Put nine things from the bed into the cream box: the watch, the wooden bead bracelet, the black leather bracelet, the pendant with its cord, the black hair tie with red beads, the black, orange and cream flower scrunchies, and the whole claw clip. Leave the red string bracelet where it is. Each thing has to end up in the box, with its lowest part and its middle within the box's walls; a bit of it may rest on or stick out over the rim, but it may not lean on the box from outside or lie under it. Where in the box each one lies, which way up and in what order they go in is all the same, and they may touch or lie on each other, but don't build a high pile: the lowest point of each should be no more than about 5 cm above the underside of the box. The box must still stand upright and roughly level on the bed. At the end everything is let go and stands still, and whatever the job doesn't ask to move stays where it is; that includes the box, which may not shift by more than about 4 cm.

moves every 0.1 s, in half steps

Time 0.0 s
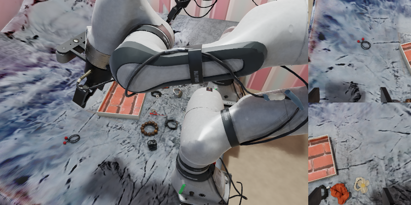C541 R522595535456587520540500591089e656547463 L453599369458589519539498592089e597546328

R498522501496502497500
R497546504494506494500
R496574505491510491500
R491590509490512490500
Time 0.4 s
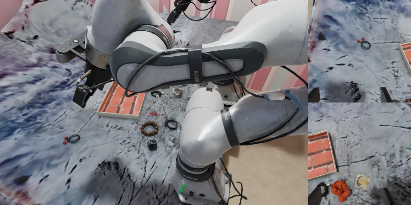C541 R522601534459589518542501591089e654545464 L453599369458589519539498592089e597546328

R492592514490514490500
R491596517489516488500
R492596518489516488500
R492598518489516488500
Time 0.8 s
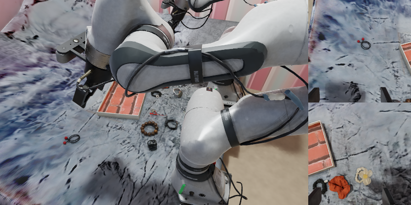C541 R522613535465592515546503589089e648539466 L453599369458589519539498592089e597546328

R493572516491514491500
R493574516491514491500
R493576516491516491500
R492588514490516490500
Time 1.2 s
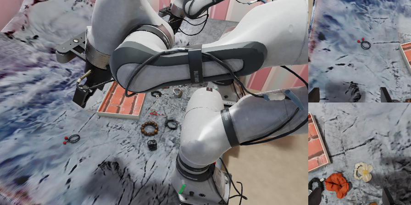C541 R521627536472595513552504586089e639532470 L453599369458589519539498592089e597546328

R493570513491514491500
R491576512491514491500
R490580515491516491500
R490590515490518490500
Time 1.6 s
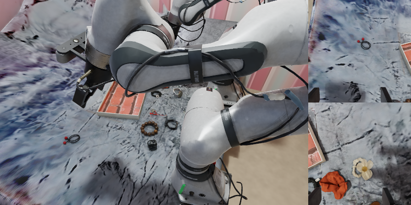C541 R521638537478597510556504582089e628526475 L453599369458589519539498592089e597546328

R492572514492514490500
R490576515491514489500
R488578516491516489500
R484586516491518489500
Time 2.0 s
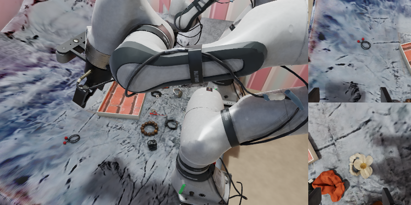C541 R521650538484598507561504579089e616521481 L453599369458589519539498592089e597546328

R484568516492514490500
R484574516494514490500
R481580515493516488500
R478588514493516488500
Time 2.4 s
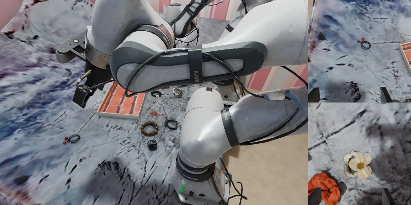C541 R521661539490599505566503575089e602519488 L453599369458589519539498592089e597546328

R479570512494514490500
R479568512494512490500
R478560510495512491500
R479556507494512494500
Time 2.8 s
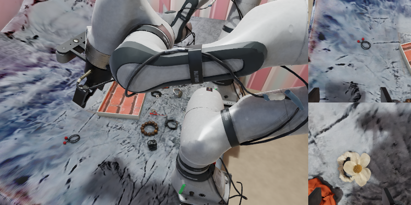C541 R520671540496600502569501572089e589520495 L453599369458589519539498592089e597546328

R481550506495512496500
R481538503496510497500
R481532503498508497500
R480524502499506498500
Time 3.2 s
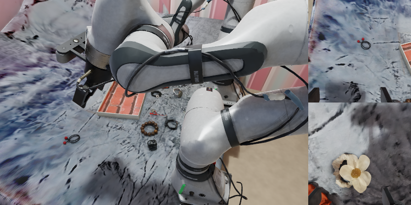C541 R520677541500600501571500570089e581522498 L453599369458589519539498592089e597546328

R480522502
R482520501
R484520500
R486520499498506501500
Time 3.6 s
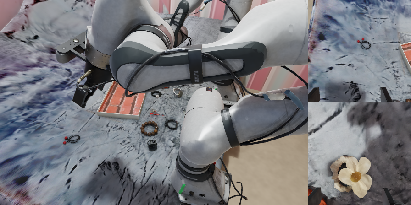C541 R520681541500600500572499569089e577523500 L453599369458589519539498592089e597546328

R486516499
R484510500
R485504502
R485500502
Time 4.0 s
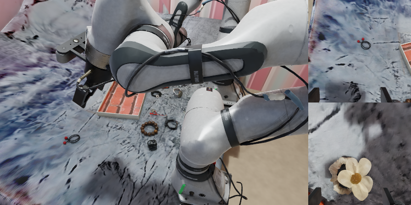C541 R520682541501600500573499569089e575524501 L453599369458589519539498592089e597546328

R487498501
R488498500
R490498499
R493500499
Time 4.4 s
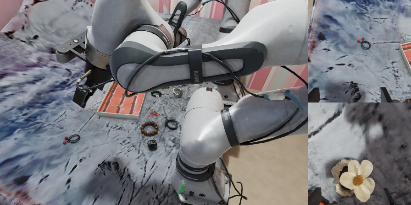C541 R518682541500600500574500568089e575524501 L453599369458589519539498592089e597546328

hold
hold
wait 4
R499510503
R498520505502498499500
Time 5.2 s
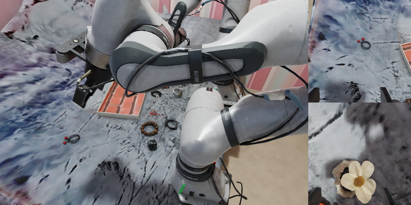C541 R518683541500600500574500568089e574525502 L453599369458589519539498592089e597546328

R498530505
R500536504
R499534503
R499532503
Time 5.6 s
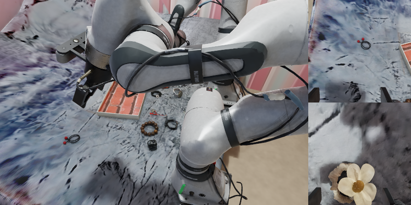C541 R518687541500600501574500568089e570526503 L453599369458589519539498592089e597546328

R499524503
R499516503
R499510503
R499506503
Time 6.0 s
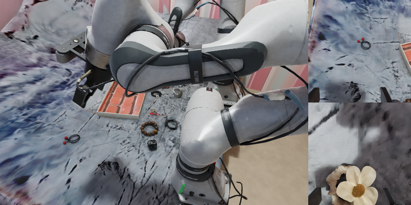C541 R517690541500600501573499568089e567528505 L453599369458589519539498592089e597546328

R499502503500498500482
R502500503500498500482
R502500503500498500467
R502500503500498500477
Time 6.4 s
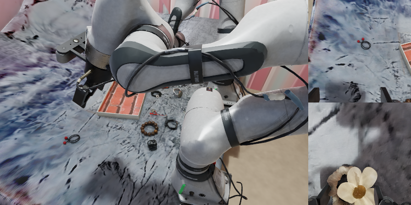C541 R517690541500600501573499568063e567528505 L453599369458589519539498592089e597546328

R502500503500500500467
R502498503500500500477
R504500503500500500467
R504500500500500500477
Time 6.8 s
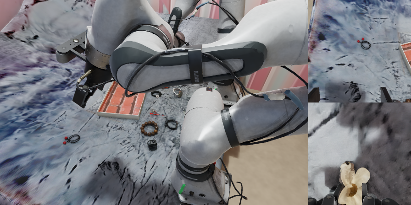C541 R517689542500600501573499568028e567528505 L453599369458589519539498592089e597546328

R503502498499500498468
R503502494499500498476
R503504494499500498478
R503504494499500498478
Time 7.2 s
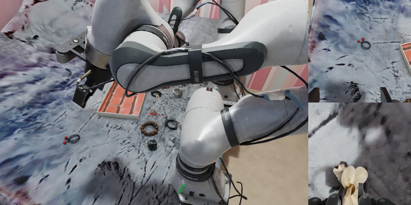C541 R517689543500600501573499568022e567528505 L453599369458589519539498592089e597546328

R503504494499500498478
R503504494
R502490492
R502478492
R500450488
R500424484
R488398470498500497482
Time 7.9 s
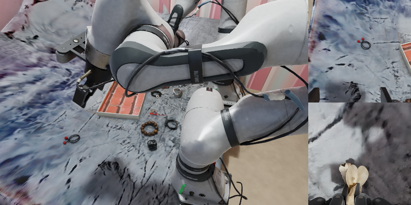C541 R516685542499600501573500569012e571526503 L453599369458589519539498592089e597546328

R477380458498500497487
R483402461499502498489
R493432472501502497489
R509464483502504495489
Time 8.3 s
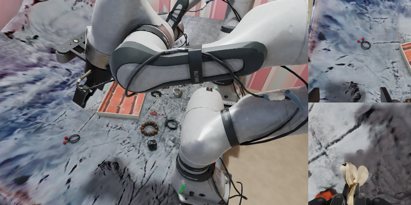C541 R510672539497600500572502570011e581522497 L453599369458589519539498592089e597546328

R518484488501504493490
R521492488501504493490
R519494489501504493490
R516492491
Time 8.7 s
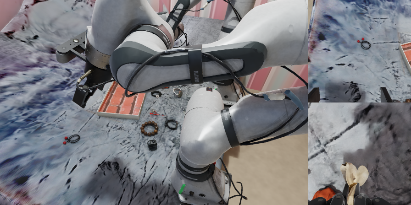C541 R512672538500600500572500569011e582522497 L453599369458589519539498592089e597546328

R510490494
R505492497
R503494501
hold
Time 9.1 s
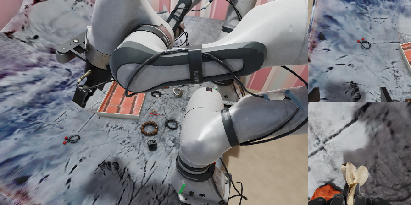C541 R513671537501600500573499568011e583521496 L453599369458589519539498592089e597546328

hold
hold
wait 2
R486492487500502500490
R473482476500504500490
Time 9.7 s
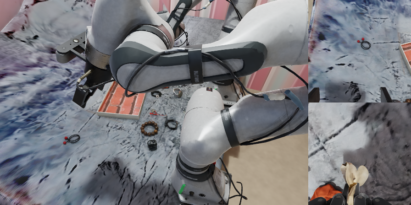C541 R513671537501600500574499568011e584521496 L453599369458589519539498592089e597546328

R452482458500506500490
R434482443500508500490
R431488442500510500490
R427498438498510501490
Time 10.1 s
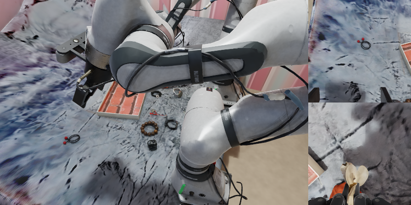C541 R505668529500600501576499565011e583521494 L453599369458589519539498592089e597546328

R425506439498512501490
R419514437497512499490
R415520433497512499490
R412524432496512497490
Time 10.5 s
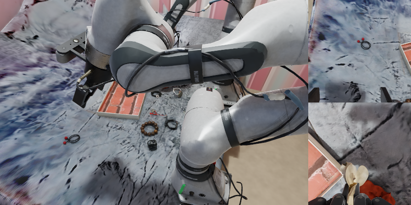C541 R496668520499600502579500561011e579522493 L453599369458589519539498592089e597546328

R411526430496514497490
R411528430496514497490
R411530430496514497490
R411532430496512497490
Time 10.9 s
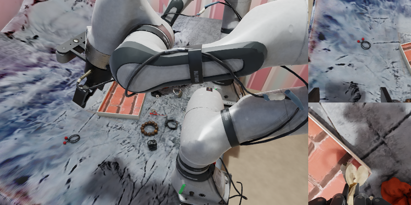C541 R485669510499600501583500556011e572524492 L453599369458589519539498592089e597546328

R414536431496512497490
R414540431496512497490
R415544433496512497490
R418554435496512497490
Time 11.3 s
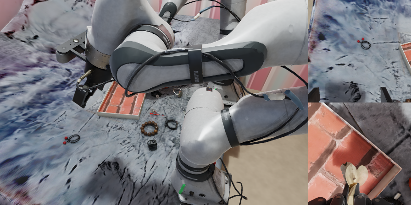C541 R475672500499600501586501552011e563528491 L453599369458589519539498592089e597546328

R425560443498512497490
R434560452498510497490
R448552465499506498490
R459552475
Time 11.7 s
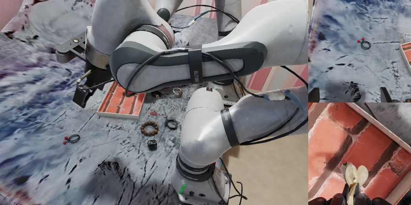C541 R468678493500600501588500548011e555532490 L453599369458589519539498592089e597546328

R468550483
R470548487
R473546488
R471542489
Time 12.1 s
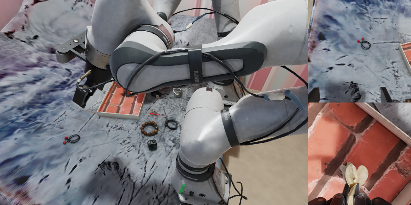C541 R467682492501600501588498548011e551535490 L453599369458589519539498592089e597546328

R474534489
R476534490
R477534492
R480536493
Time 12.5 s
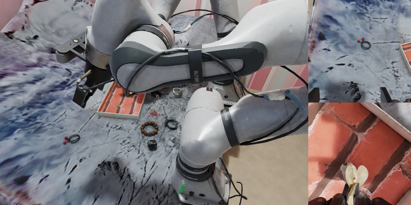C541 R466684491501600501588498548011e549536490 L453599369458589519539498592089e597546328

R481536495
R481530495
R481526495
R481522495
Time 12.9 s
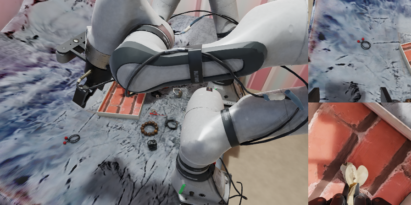C541 R466686491502600501588498548011e548537490 L453599369458589519539498592089e597546328

R481520495
R481520495497502504540
R481520495497502504540
R485518494499502503540
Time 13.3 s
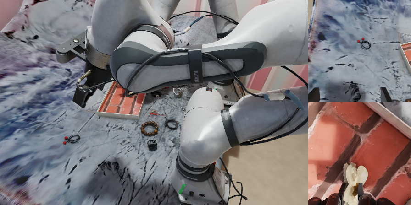C541 R464687491500600501588499548026e547538490 L453599369458589519539498592089e597546328

R491516496498502501540
R495510496498500501540
R498502497498500501540
R501496497498500501536
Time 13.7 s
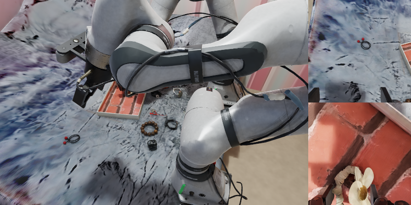C541 R463689491500600500588500547057e545539490 L453599369458589519539498592089e597546328

R501494497500500500527
R502492499500500500518
R503494501500500500509
R503494501
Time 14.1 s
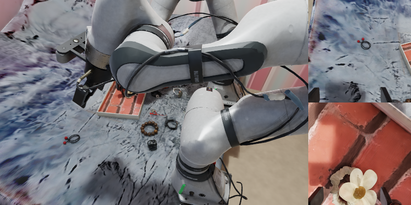C541 R463689490500600500588500547084e545539490 L453599369458589519539498592089e597546328

R505494502
R505494502
R505494502
R505494502
R505496502
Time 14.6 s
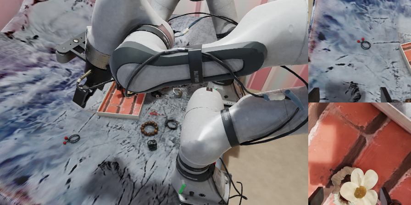C541 R463689491499600500588501547084e545539490 L453599369458589519539498592089e597546328

R507498501
R507500501
R507500501
R505500502
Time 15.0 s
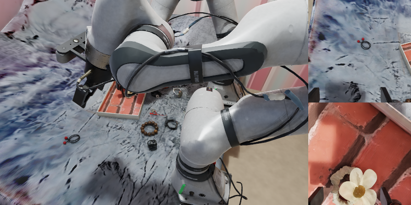C541 R463689491499600500588500547084e546539490 L453599369458589519539498592089e597546328

hold
hold
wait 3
R502476499
R503454501
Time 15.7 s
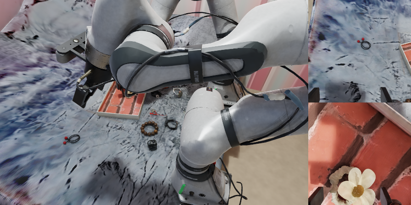C541 R463688491500600500588500547084e546539490 L453599369458589519539498592089e597546328

R524422510497502499500
R546398520495506498500
R571408529492508498463
R587426534490508499463
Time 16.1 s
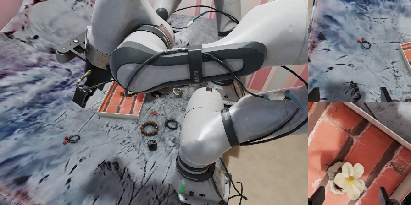C541 R468676494501600499590500544076e556532491 L453599369458589519539498592089e597546328

R596448536490506499467
R574470523493502499476
R574482523493502499486
R574490523491502500500
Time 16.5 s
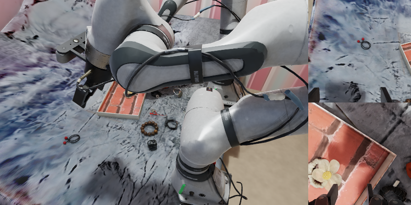C541 R480671499502600496591499540048e566526491 L453599369458589519539498592089e597546328

R583494530491504500500
R563494527492502502500
R565494530493504504500
R566496532493504504500
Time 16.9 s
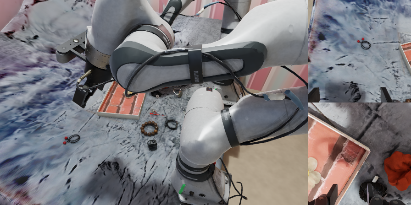C541 R492671503504600493593499538048e573524492 L453599369458589519539498592089e597546328

R574498539493504504500
R555498533496504505500
R558496534496504505500
R559496536495504507500
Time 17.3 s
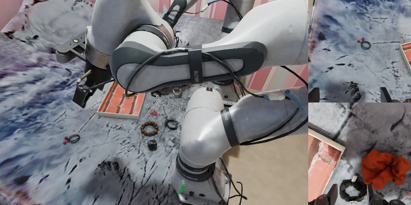C541 R503672508506599490594498535048e579522492 L453599369458589519539498592089e597546328

R571498541494506506500
R553498534495504507500
R555498538495504507500
R558498539495504507500
